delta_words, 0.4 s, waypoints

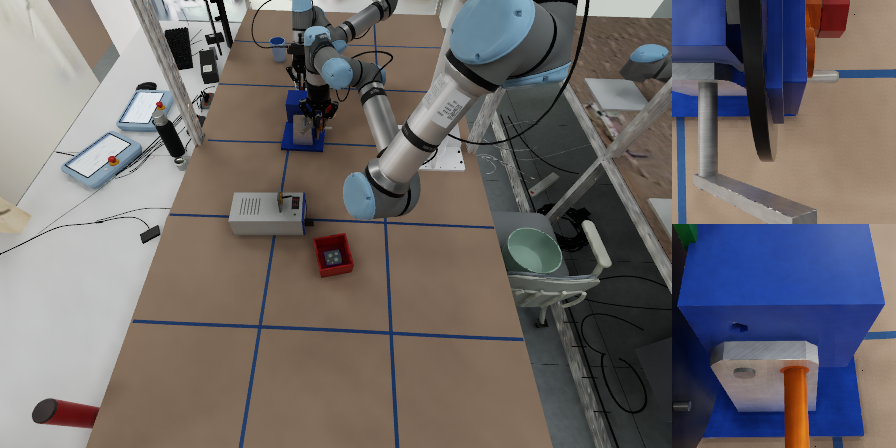R -132 893 1278, -3 89 -45, -100 0 7, 14. L -50 825 984, -1 100 0, 100 1 -7, 31. Camera 1048, 1 83 55, 100 -1 0

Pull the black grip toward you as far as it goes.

R up 16 away 7 open 20 L left 8 up 17 away 1 tipaway 0 open 8
